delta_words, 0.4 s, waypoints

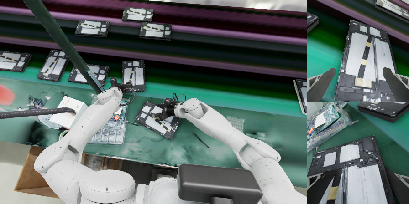R 15 872 316, -74 64 23, 52 31 79, 82. L -177 831 479, 11 65 75, 94 -32 13, 82. Camera 900, 0 92 39, 100 0 0

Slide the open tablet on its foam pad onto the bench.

R left 5 near 57 ccw 7 tipright 1 L tipaway 0
